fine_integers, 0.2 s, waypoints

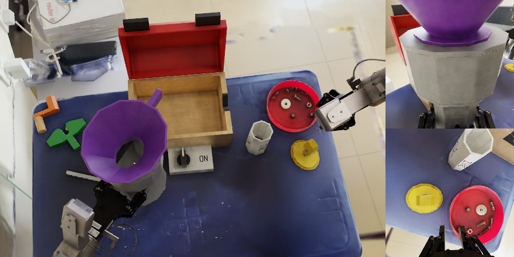R 488 -326 71, 6 39 -92, 92 34 20, 23. L 393 103 129, 75 -63 -18, -64 -77 1, 54. Camera 153 12 988, 36 -5 -93, -14 -99 0
48780,-32593,7147,-16225,-24256,-5396,2344,39312,10288,12902,19968,-7175,16641,5400

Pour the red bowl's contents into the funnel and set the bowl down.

48877,-32596,7036,-16196,-24302,-5459,2424,39286,10240,12889,19980,-7155,16669,3832
